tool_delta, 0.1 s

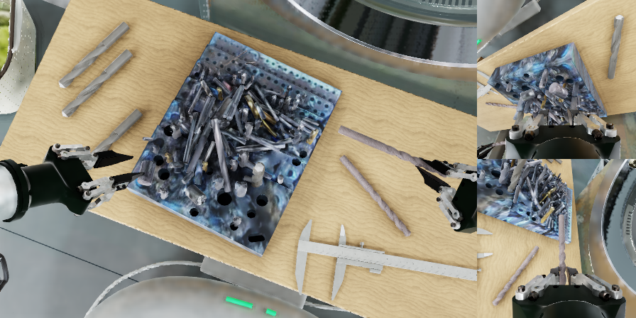R 255 828 172, -40 72 57, 31 -48 82, 11. L -145 815 167, 64 71 30, -58 18 80, 28. Camera 1221, 0 98 21, 100 0 0

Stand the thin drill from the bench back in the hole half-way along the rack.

R501499500500500477489 L516520487496500493500
